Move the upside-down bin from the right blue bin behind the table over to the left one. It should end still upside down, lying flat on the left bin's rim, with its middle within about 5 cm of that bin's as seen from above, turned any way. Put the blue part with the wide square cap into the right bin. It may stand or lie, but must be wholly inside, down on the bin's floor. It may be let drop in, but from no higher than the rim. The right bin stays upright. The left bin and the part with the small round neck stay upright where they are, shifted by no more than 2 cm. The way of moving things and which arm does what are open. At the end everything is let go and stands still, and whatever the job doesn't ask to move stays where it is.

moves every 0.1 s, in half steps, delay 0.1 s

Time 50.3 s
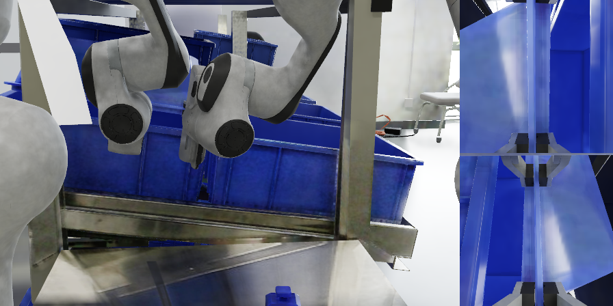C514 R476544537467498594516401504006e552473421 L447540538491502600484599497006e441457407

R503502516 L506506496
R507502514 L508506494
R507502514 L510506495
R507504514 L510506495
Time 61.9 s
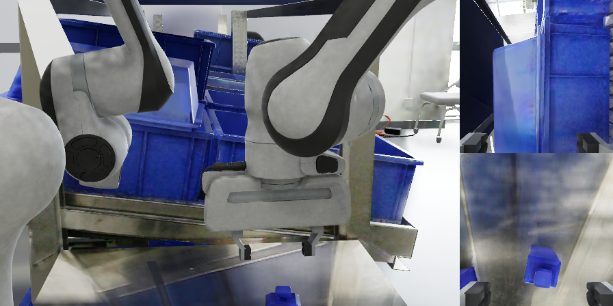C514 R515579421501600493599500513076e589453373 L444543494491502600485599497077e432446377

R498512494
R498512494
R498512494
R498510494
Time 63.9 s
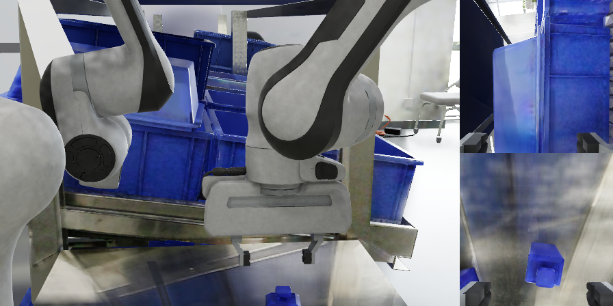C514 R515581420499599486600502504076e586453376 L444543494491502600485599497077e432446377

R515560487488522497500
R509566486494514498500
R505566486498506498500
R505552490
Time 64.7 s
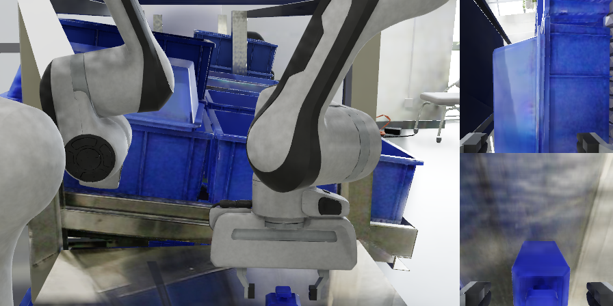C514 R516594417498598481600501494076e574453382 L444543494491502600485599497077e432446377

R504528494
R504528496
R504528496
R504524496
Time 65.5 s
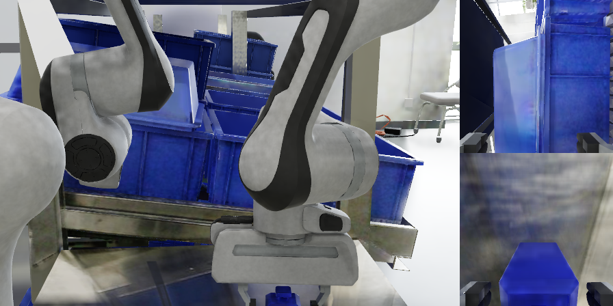C514 R517598416498598481600501494062e568454384 L444543494491502600485599497077e432446377

R500506500502500498460
R500506500502500498460
R502506500502500498460
R502506500502500498460
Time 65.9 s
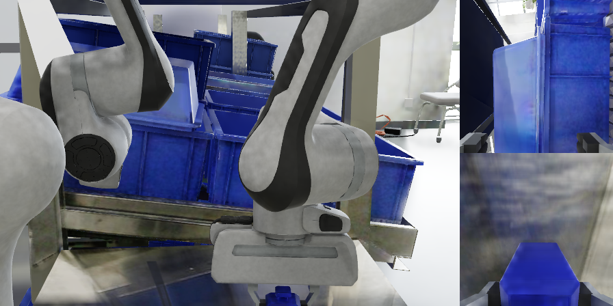C514 R516598416498598481600501494048e568454384 L444543494492502600485599497077e432446377

R502506500
R502506500
R502506500
R502506500
R502506500
R502506500
R502506500
R502506500
R502506500
R502506500
R502506500
R502506500
R502506500
R502482500
R502458502502498498490
R504412508506492498490
R505366512508488502490
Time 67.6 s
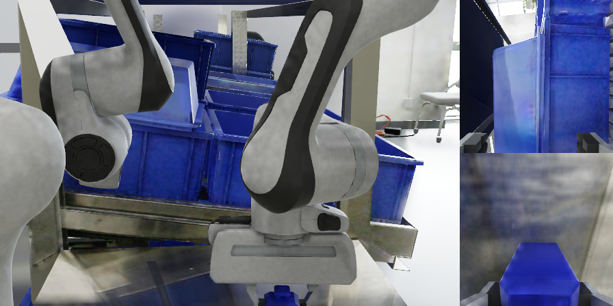C514 R516597416500599483600500496048e571454383 L444543494492502600485599497077e432446377

R508336529514478505490
R512324539520470507490
R519340553528464506490
R526362562532460504490
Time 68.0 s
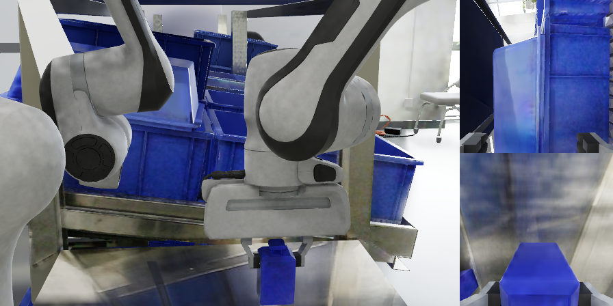C514 R514576422500600490599502512048e590453375 L444543494492502600485599497077e432446377

R532388576536458500490e581522421
R535406586538458498490e552518433
R537424594538462494490
R536436598536466494490
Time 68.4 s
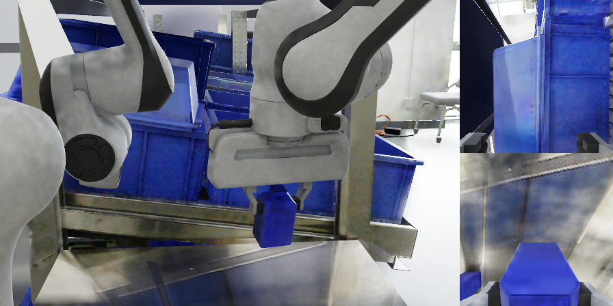C514 R515564432497600505595501530048e600455368 L444543494492502600485599497077e432446377

R533448588532472494490
R529454590532476496490
R529458594532478496490
R530460602534478494490
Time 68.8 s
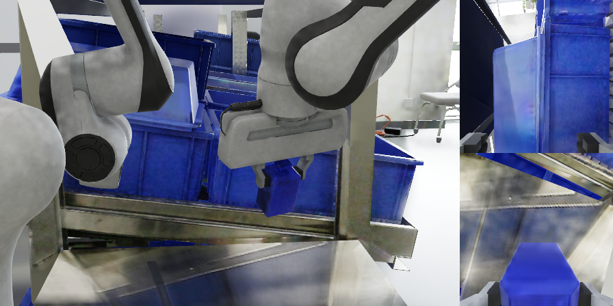C514 R518557446496597522590493544048e600455365 L444543494492502600485599497077e432446377

R532464608534480494490
R532468610532482494490
R530470612532484494490
R525476590524488493490
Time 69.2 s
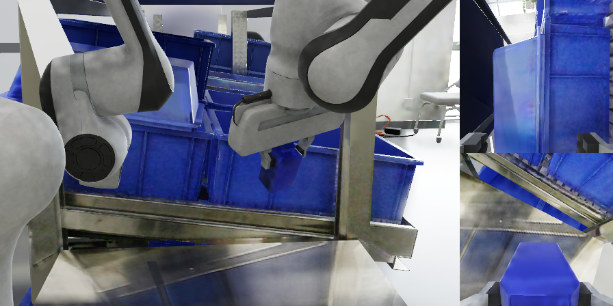C514 R521553458494594535585486550048e597454365 L444543494492502600485599497077e432446377

R525478590524490493490
R525478594526492494490
R526474606528492494490
R525480588522496495490
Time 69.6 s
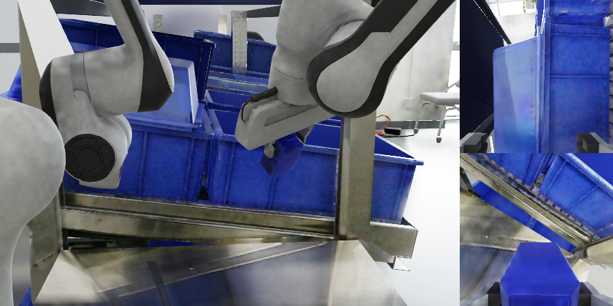C514 R523551470493589545582479554048e592453369 L444543494492502600485599497077e432446377

R523480589522500497490
R521480593524502497490
R522478599526504498490
R519482587522504497490
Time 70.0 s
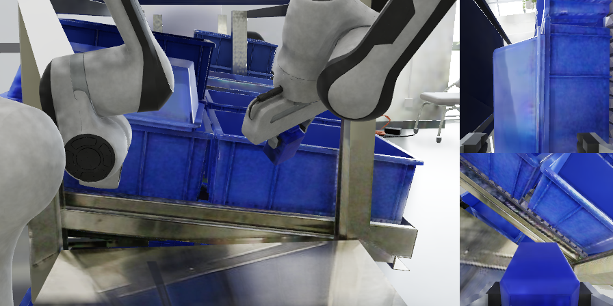C514 R525549482492584554580473553048e586452374 L444543494492502600485599497077e432446377

R515484579518506499490
R512484571516508499490
R510482565514508501490
R511482559514508501490
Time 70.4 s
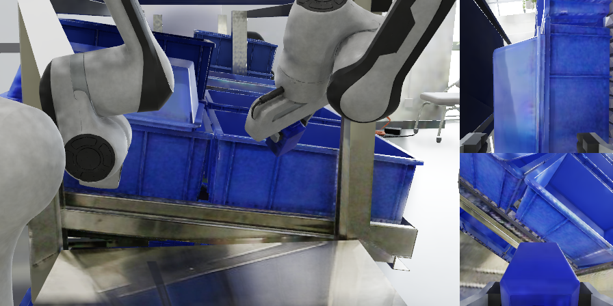C514 R527548493494579561581468550048e581453381 L444543494492502600485599497077e432446377

R511482551512508501490
R512482543510508501490
R512482539510508501490
R512480535510506501490
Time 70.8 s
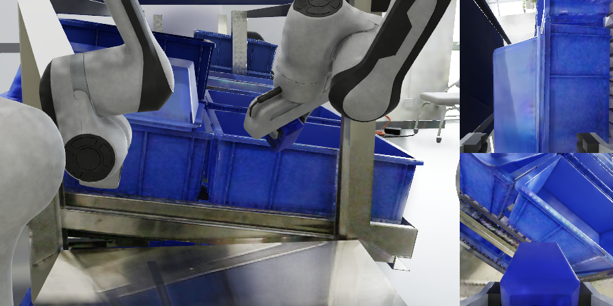C514 R527548497495578563582467547048e579453384 L444543494492502600485599497077e432446377

R514480533510506501490
R514480533510506501490
R514482529510506501490
R513482523508504500490
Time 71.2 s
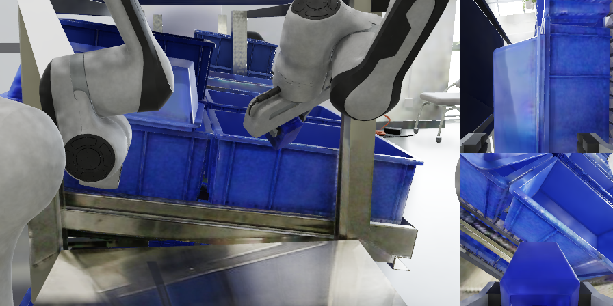C514 R527548501495576565582466546048e578453386 L444543494492502600485599497077e432446377

R511482517506504500490
R511482515506504500490
R511482513506504500490
R513482511506504500490
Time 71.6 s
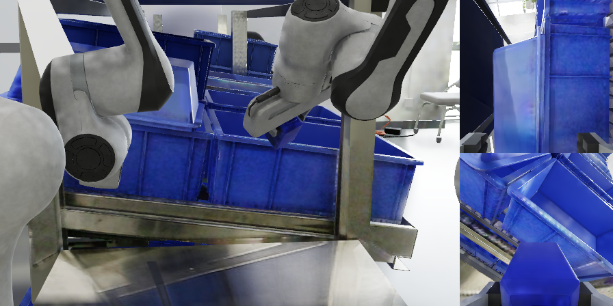C514 R527548502495576565583466545048e577453387 L444543494492502600485599497077e432446377

R512484509506504500490
R510488505
R504492500
R502494498
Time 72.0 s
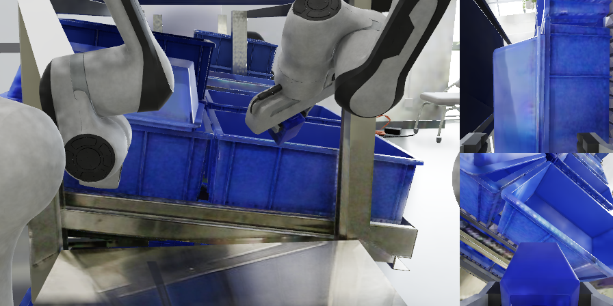C514 R528546504496574567583465543048e577453387 L444543494492502600485599497077e432446377

R500496496
R502496496
R502496496
R502498496
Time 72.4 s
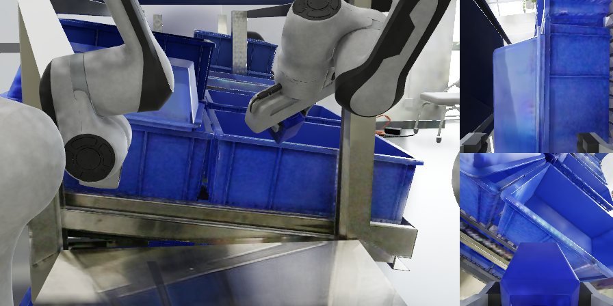C514 R528546503496574567583465543048e577453387 L444543494492502600485599497077e432446377

R502500496
R502502496
R502502496
R502502496
R502502496
R504500526502508500490
R507498556506514502490
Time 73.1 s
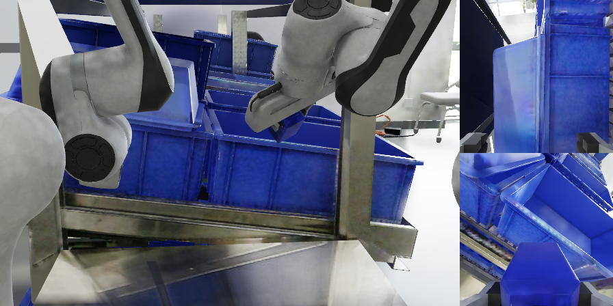C514 R528545503496574568584465542048e577453387 L444543494492502600485599497077e432446377

R507494587510520505490
R503496586510516505490
R498504600508520506490
R496512608506522508490
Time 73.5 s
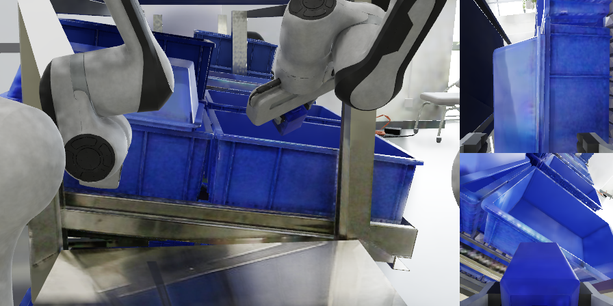C514 R531543510501571571588465533048e576454390 L444543494492502600485599497077e432446377

R493512618506526508490
R492514602504520506490
R488518605502520506490
R488520609500518508490
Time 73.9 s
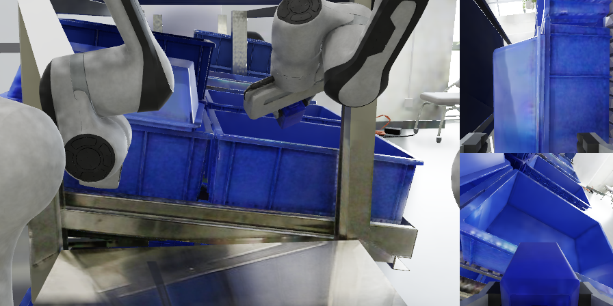C514 R531543523508568573592467521048e572457399 L444543494492502600485599497077e432446377

R487520617500520508490
R488520601500514506490
R486532603496514504490
R486540605492516504490
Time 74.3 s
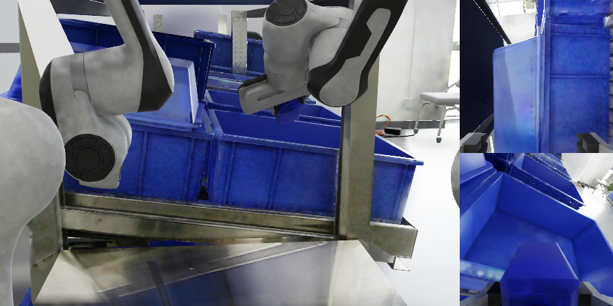C514 R531543534512568572595470513048e569460407 L444543494492502600485599497077e432446377

R485546613490518503490
R482542595492514504490
R483554593488518505490
R483566591484522507490
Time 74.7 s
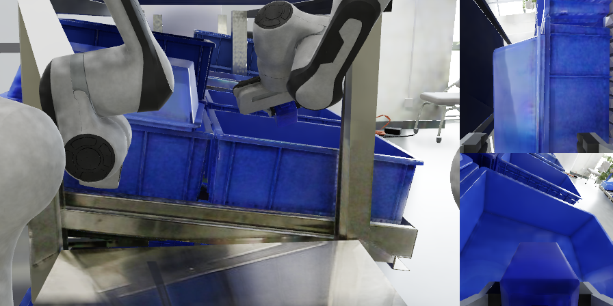C514 R531547545517571568596473504048e565466416 L444543494492502600485599497077e432446377

R483566585484522507490
R481578583479526509490
R483590581477528511490
R482582571479524511490
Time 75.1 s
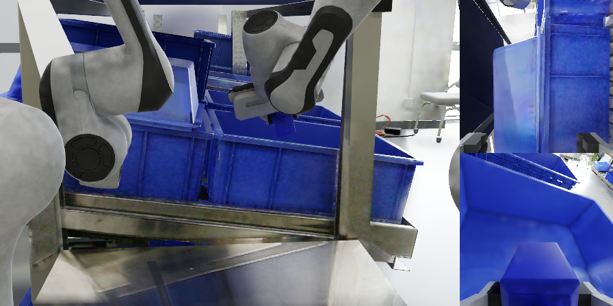C514 R531555553524577559597477492048e562473425 L444543494492502600485599497077e432446377

R482590567477520513490
R482598561475520515490
R485596557475518517490
R485602553475514517490
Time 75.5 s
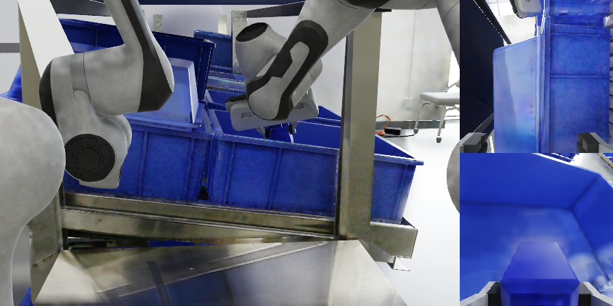C514 R530565559527584547596481480048e559482433 L444543494492502600485599497077e432446377

R485600549477510517490
R483592543477506517490
R484582537481504515490
R484560531485500511490
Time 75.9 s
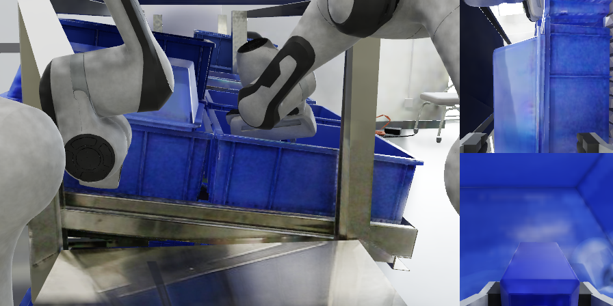C514 R530577563524590536595485474048e559491440 L444543494492502600485599497077e432446377

R484552527487498511490
R485548523489498509490
R485546519489496509490
R487544517489496509490
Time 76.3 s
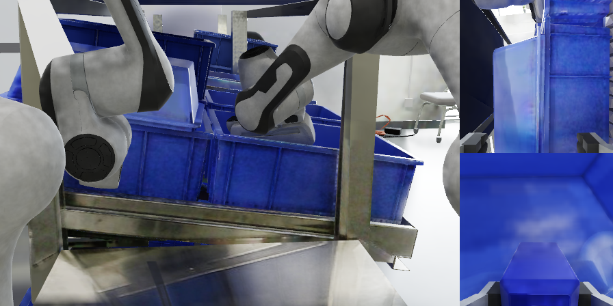C514 R530583565522593531595487473048e559497444 L444543494492502600485599497077e432446377

R487544517489496509490
R489542517489496509490
R489542517489496509490
R489540515491496510490
